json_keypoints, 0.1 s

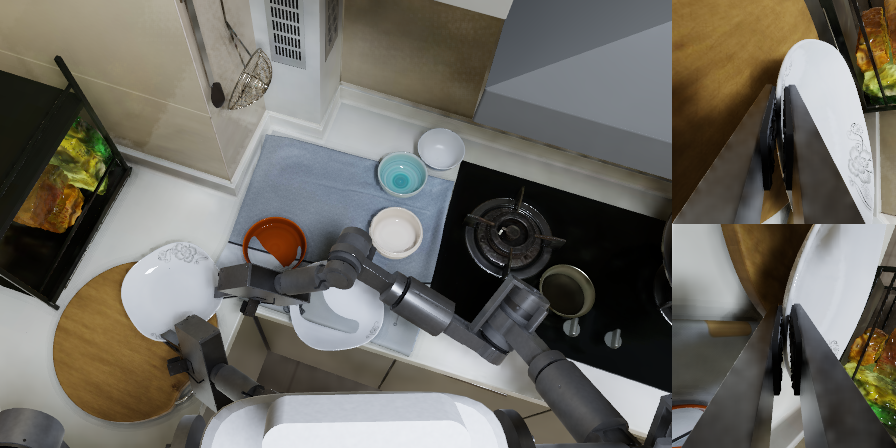R 370 236 84, 11 75 -65, -2 66 75, 3. L 280 334 82, 50 68 -54, 65 11 75, 3. Camera 12 32 1244, 40 -3 -92, -2 -100 2
{"right": {"points": [357.0, 145.5, 162.2, 370.5, 228.0, 75.3, 370.1, 243.3, 92.8]}, "left": {"points": [219.6, 252.2, 145.8, 287.1, 335.2, 90.2, 272.1, 332.6, 72.9]}}

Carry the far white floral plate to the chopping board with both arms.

{"right": {"points": [352.1, 155.3, 159.5, 364.1, 239.1, 73.9, 363.5, 252.2, 88.9]}, "left": {"points": [212.7, 259.6, 142.7, 277.8, 343.5, 85.9, 264.8, 341.1, 70.9]}}
